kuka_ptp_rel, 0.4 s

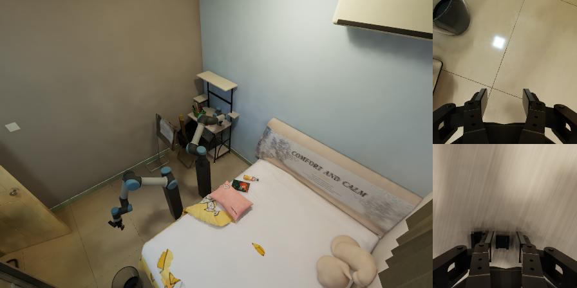R joints -246 -36 58 -112 -90 -172, 456 -928 762, 0 0 -100, 96 29 0, 27. L joints -100 -34 101 -166 -85 -29, -45 908 555, -6 16 -98, 94 34 0, 45. Camera -1479 746 2666, 57 -47 -67, -65 -76 -1

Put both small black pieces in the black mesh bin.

R: PTP_REL {A1 -0.89, A2 -1.25, A3 0.15, A4 1.37, A5 0.30, A6 -0.93}
R: GRIP(66.0)
